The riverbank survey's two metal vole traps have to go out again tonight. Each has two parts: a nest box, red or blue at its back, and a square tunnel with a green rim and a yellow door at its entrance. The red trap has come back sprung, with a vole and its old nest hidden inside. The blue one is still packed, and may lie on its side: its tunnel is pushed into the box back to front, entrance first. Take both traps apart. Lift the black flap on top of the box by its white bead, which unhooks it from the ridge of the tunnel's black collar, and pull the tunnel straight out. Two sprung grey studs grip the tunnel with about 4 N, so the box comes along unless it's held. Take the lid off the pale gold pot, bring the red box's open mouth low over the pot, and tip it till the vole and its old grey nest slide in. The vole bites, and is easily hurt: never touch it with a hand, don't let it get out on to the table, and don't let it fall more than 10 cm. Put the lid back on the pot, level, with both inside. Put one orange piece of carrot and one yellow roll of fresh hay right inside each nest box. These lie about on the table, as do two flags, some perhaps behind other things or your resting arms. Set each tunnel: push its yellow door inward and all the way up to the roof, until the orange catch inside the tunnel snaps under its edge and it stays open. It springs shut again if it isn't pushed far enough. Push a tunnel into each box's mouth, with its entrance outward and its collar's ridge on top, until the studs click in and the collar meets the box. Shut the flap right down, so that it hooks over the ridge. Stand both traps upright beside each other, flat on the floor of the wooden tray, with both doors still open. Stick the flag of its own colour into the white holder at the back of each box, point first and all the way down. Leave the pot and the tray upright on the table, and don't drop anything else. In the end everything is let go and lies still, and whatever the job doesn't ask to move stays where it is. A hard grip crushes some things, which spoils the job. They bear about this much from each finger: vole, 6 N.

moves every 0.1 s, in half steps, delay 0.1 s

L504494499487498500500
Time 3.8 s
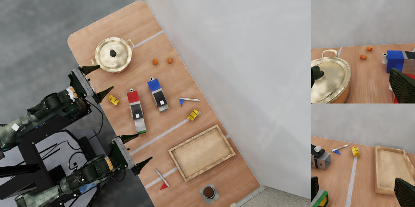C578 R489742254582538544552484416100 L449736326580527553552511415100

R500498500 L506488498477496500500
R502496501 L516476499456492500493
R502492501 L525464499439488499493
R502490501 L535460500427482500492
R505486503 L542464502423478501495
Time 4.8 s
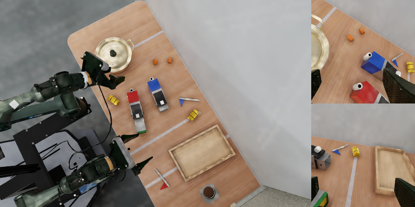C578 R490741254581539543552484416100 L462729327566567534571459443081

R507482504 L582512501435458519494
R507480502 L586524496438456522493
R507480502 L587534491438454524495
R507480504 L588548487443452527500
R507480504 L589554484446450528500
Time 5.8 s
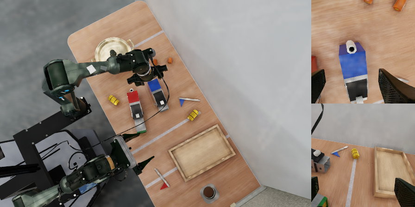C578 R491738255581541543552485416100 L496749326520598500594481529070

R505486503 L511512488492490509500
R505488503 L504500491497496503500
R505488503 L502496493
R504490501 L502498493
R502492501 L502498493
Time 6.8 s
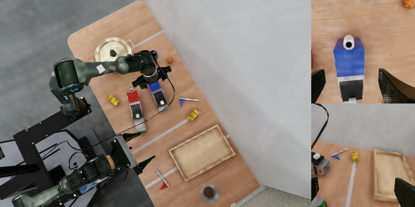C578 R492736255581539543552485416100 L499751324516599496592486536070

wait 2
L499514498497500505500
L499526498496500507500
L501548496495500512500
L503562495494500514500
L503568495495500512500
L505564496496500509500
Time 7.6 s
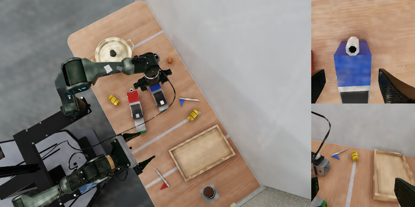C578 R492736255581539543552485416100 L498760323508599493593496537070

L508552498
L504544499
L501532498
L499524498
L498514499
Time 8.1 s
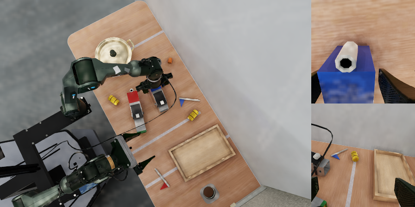C578 R492736255581539543552485416100 L499769323504600491593499537070

L498508501
L498506501
L496506501
L498506501
L498506501
L498502501500500500460
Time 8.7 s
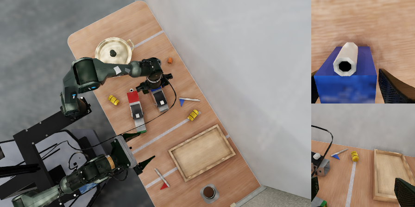C578 R492736255581539543552485416100 L499770322505600492593499537070

L498502501500500500460
L498500501500500500460
L498500501500500500460
L498500501500500500460
L498500501500500500460
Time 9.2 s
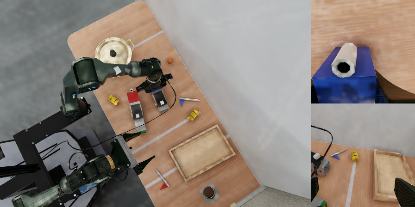C578 R492736255581539543552485416100 L499770322505600492593499537048

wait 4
L500488500
L500474500
R500494506504500507500 L503452495498496494490
R500486513510500512500 L507430490498494486490
R500468535523500531482 L516418477494488464490
R497456553537500548482 L523420466491480448490
R497448574543502562475 L523426466492470438490
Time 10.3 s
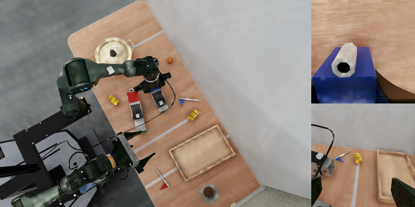C578 R492732258577543546554494416087 L498763319513599489591492540048

R494446585545506570483 L526424476494466431490
R491452596541508576476 L517420495500458427490
R487456600537512577483 L507418508502454427490
R481464608529514577478 L487420529507446429490
R473470616525516580485 L472424546510442433490
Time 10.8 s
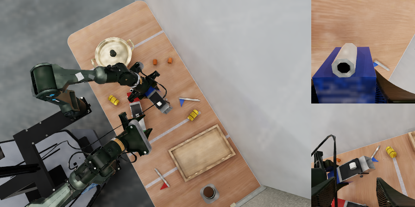C578 R492719278555559560541544420048 L496753314554584495567460562048

R462480621518518582493 L449432563513438438490
R455486624513518582500 L433438576515434444490
R454496601506516569500 L434450573516442454490
R456504579502514556500 L442456565514452463490
R469504542499508534500 L471462544509470474490
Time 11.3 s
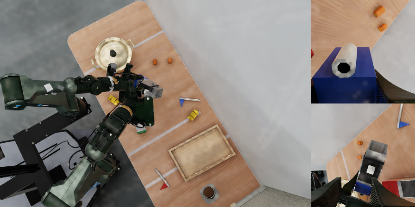C578 R486714303527573562502564423037 L482747324574562528523439576048

R482506516497504518500 L493464527507482481490
R489506499498500507500 L507464517504492486490
R491504496 L511464516505494488490
R491504496 L512466511505498490490
R493504496 L514468511505498490490
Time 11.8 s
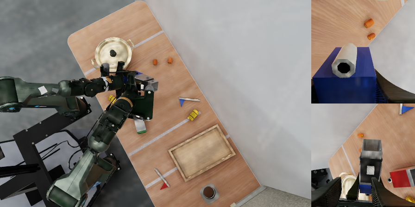C578 R484714308522576562494564424037 L478746327574557536512437577048

R493504496 L513470509505498490490
R494504495 L511476509504498493490
R497502497 L508482506
R497502497 L505492503
hold
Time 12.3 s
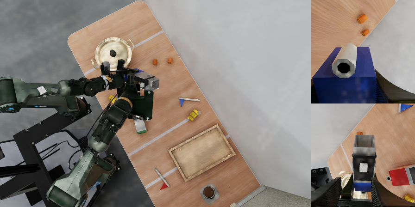C578 R483715307521576561494564423037 L479743328576553538509435575048

hold
hold
hold
hold
R505522511501500502500
R509542522501502504500
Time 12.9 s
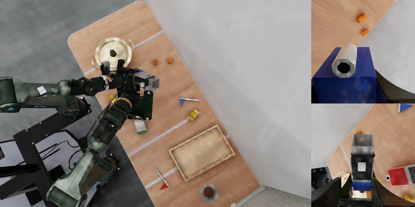C578 R483715307521576561494563423037 L480742329576553538508435575048

R513554532
R517556537503502503500
R516542533
R513530530
R510516520
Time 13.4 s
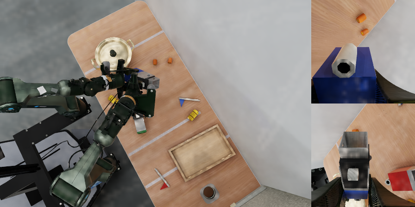C578 R484725312519577561492563423037 L480742329576553538508435575048

R508508512
R505504509
R504504507
R504504507502500499473
R504504507502500499473
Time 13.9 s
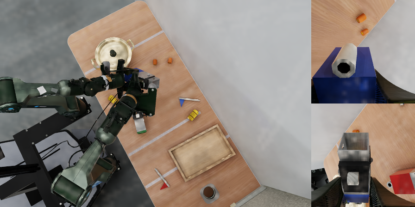C578 R485726313519576562492564423031 L480742329576553538508435575048

R504502505502500499486
R502504501
R502504499
R500504500
R488496495498500501506
R474490491
R461486488
R449484488
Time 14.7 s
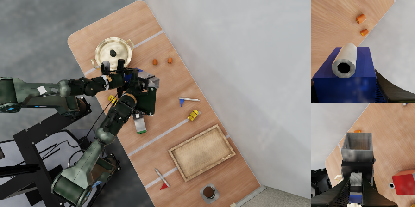C578 R484725313520575563493565424014 L479742329576553538509434575048

R457490489
R472496491
R483500492 L501500496
R486502494 L501500496
R486502494499500504540 L501500496
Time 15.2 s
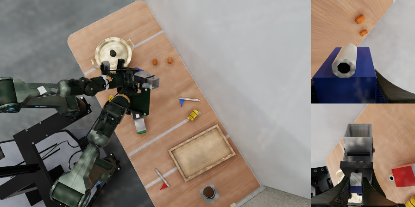C578 R480723313521575563493565424014 L479742329575553539508434575048

R486502494499500504540 L501500496
R494498495501500502529
R499492498502502499509
R502492499
R502494499
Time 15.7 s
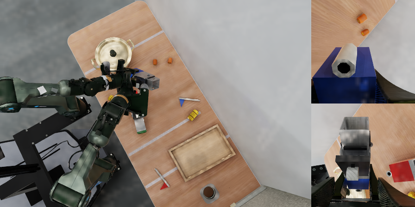C578 R478724312519576562491564424055 L480743329576554538508435576048

R504496499
R504496501
R516498499499500498505
R530498497499500498506
R553498497499502496512
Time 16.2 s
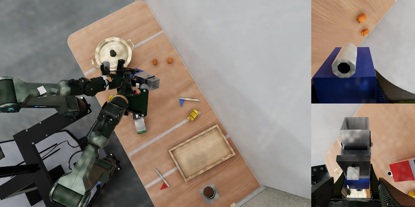C578 R479724312519576562492564424058 L480742329576553538508435575048

R570498498501502498510
R577502499501502498505
R577504500501502496500
R560514512
R546520522
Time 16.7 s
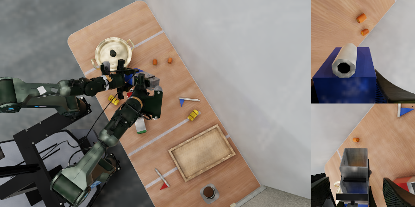C578 R492724310522576561492564423069 L480742329576553538508435575048

R532526530
R527526534
R521522529
R518518526
R511510518
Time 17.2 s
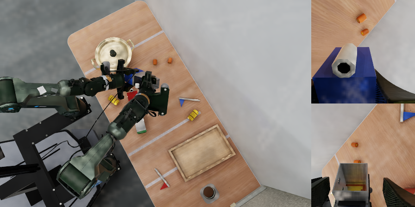C578 R497730314522576561492564423069 L480742329576553538508435575048

R508506512
R505502509
R504502507
R504502507
R504502507
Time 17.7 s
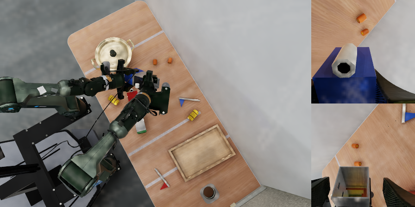C578 R498731315523576561492564424069 L480742329576553538508435575048

R504502505502500499460
R501500504500500500460
R501500502500500500460
R500502500500500500460
R500502500500500500460
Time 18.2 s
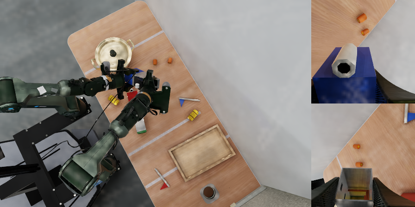C578 R498731316523575562492565424042 L480742328576553537509435575048

R500502500500500500460
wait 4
R504496499
R507492496501502498490
R515482494502504493490
R521472492503506489490
R526464488505508488490
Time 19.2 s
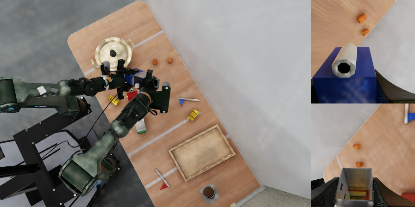C578 R498731316523575562492565424042 L480742328576553537509435575048

R532456487506510484490
R535454484506510484490
R537454483505510482490 L496506501
R542454479504508486490 L494508502
R549454475505508488490 L494508502
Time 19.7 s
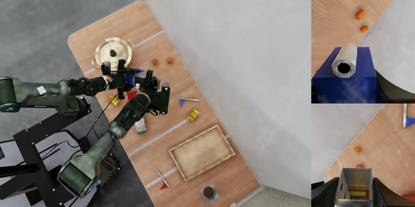C578 R499729315527575561492565424042 L481741328577552537509434575048

R558452469504506491490 L493510504
R553456468503502495490 L494510502
R551460468502498499490 L496508499
R544466473 L499504498
R530474481
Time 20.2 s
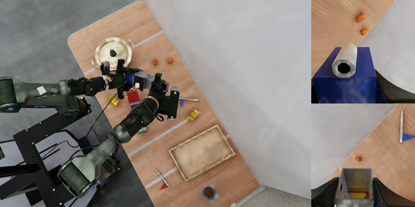C578 R508723310528574561492565425042 L480742329576553538507435576048

R526476482500498500490
R524480483499498502490 L503500497
R522480481 L501500498
R516480485501498504490 L501500498
R511482488 L503500497
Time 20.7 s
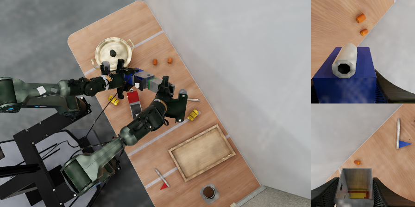C578 R513721307526575561492564424042 L479742329576553538507435576048

R512482490501498504490
R511482488501496504490
R513482488
R509482489
R505484494
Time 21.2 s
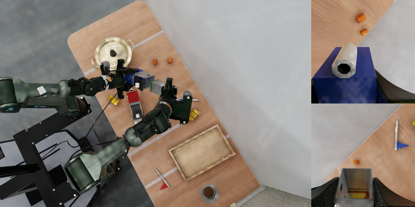C578 R515721305523576561492564423042 L479742329576553538507435576048

R501484498
R501484498
R501484498
R501484498
R501488498
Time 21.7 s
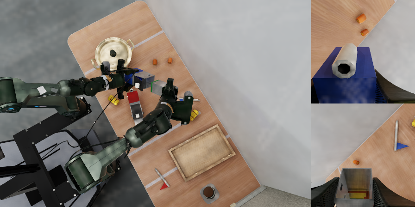C578 R516720305522576561492564424042 L479742329576553538508435576048

R499492498
R499494498
R499494498
R500494500
R500496500
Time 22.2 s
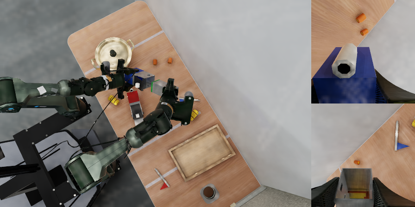C578 R516719304522576561492564424042 L480742329576553538508435575048

hold
hold
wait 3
R504518486490506503506
R511534472483512505500
R518566449467522514500
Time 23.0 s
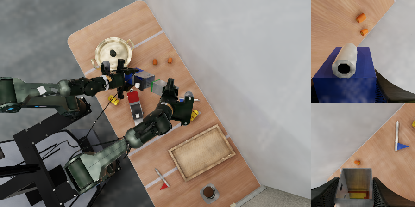C578 R516719304523576561491564424042 L480742329576553538508435575048

R521592429454528520500
R511620430444526531500
R500630435442522538500
R491636440441514540500
R484636444441508540500
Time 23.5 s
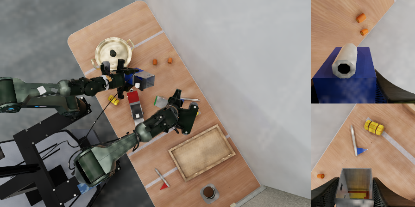C578 R519738291516594530469534411042 L480742329576553538508435575048

R484610451451502531500
R486586458459500522500
R490548472474500512500
R494524485485500504500
R493520492490500503500
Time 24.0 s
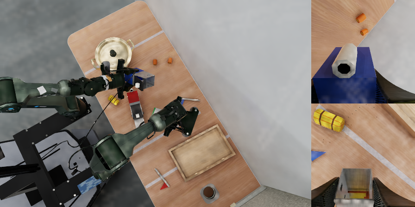C578 R517755284500600505464505407042 L480742329576553538508435575048

R494526493492500502500
R498538492492500502500
R499550490493500504500
R507556488493500504500
R512556484494498502500
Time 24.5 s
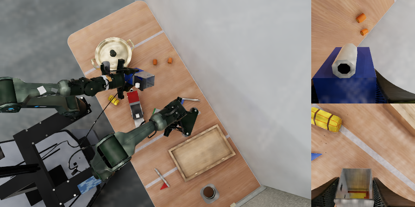C578 R517759284499600504464503407042 L480742329576553538508435575048

R516554483
R515552481
R514552483494500502500
R512558484494500502500
R508552485494500502500
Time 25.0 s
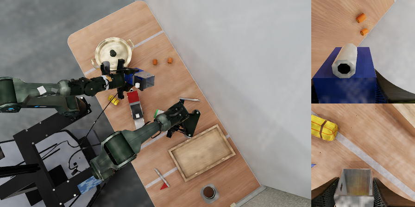C578 R521766283500600504464503407042 L480742329576553538508435575048

R504548486494498502500
R500538487495498504500
R497530488495498504500
R495526489495500504500
R495522489495500504500
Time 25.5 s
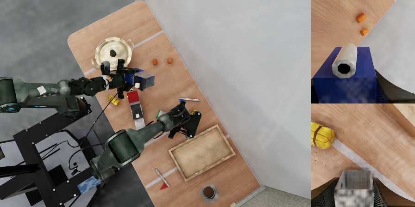C578 R522770283500600504464504407042 L480742329576553538508435575048

R494522487495500504526
R494522487495500504526
R493518490494500502515
R496508493
R499502496
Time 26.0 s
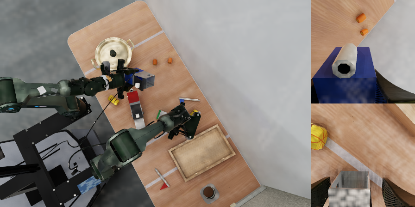C578 R522773281499600502464502407067 L480742329576553538508435575048

hold
hold
hold
hold
hold
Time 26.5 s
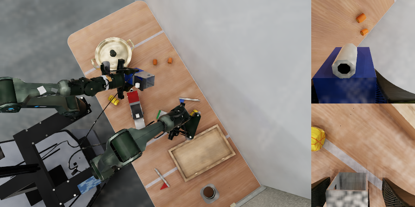C578 R522773281499600501464501407067 L480742329576553538508435575048

hold
R500486500 L498500501
R500470500
R501446504502496499500
R502422506503494497500
R504422522506476492500 L497492503501498496490
R502432535509460487500 L493484506502496493490
